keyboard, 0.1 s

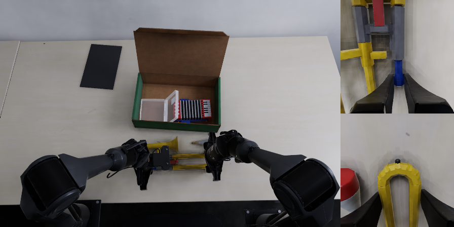R 129 896 194, -15 99 -1, 4 0 -100, 55. L -92 896 165, 6 100 -1, 5 -1 -100, 14. Camera 911, -1 92 39, 100 1 0

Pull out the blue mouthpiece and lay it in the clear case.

R> a1 x41 L> a2 r1 x2
